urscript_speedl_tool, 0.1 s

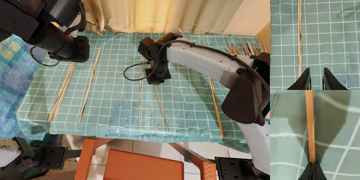R 85 529 289, 0 100 -1, 99 0 16, 3. L -185 316 284, 3 89 45, 100 1 -9, 17. Camera 542, -3 90 43, 100 3 0

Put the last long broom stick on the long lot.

speedl(in_tool([-0.004, -0.002, -0.105, 0.00, 0.00, 0.00]), a=5) # right
rq_move(255) # right
speedl(in_tool([0.000, 0.000, 0.000, 0.00, 0.00, 0.00]), a=5) # left
rq_move(209) # left
